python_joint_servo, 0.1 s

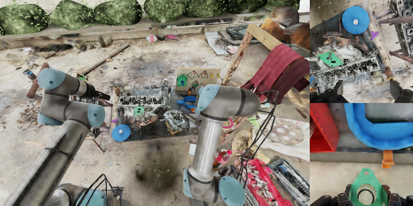R joints 72 -51 106 -197 -84 -7, 772 -386 96, 78 -14 -61, 16 99 -3, 56. L joints 75 -110 113 -124 -95 8, 480 285 376, 48 -23 -85, 42 91 0, 82. Camera -43 26 924, 63 -4 -77, -8 -100 -2
right.servo_j([1.256, -0.897, 1.859, -3.441, -1.468, -0.118])
right.gripper.move(0.056)
left.servo_j([1.304, -1.927, 1.973, -2.167, -1.666, 0.143])
left.gripper.move(0.082)

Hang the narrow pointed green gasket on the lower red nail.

right.servo_j([1.256, -0.894, 1.850, -3.436, -1.467, -0.118])
right.gripper.move(0.016)
